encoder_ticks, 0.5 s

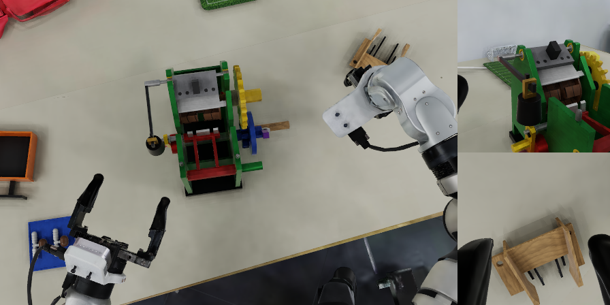R joints -78 -67 57 26 -13 -9 74, 368 -255 100, 30 -5 -95, 88 40 26, 50. L joints 0 38 22 -43 -50 27 -20, 284 129 213, 81 -58 11, -58 -82 -1, 81. Camera 149 32 835, 24 -7 -97, -27 -96 0
1161,1281,2695,2347,1898,1947,2893,50,2045,2476,2299,1555,1480,2351,1823,81

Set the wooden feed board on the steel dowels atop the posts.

1159,1328,2801,2294,1680,2026,2863,50,2049,2486,2294,1557,1475,2341,1830,82
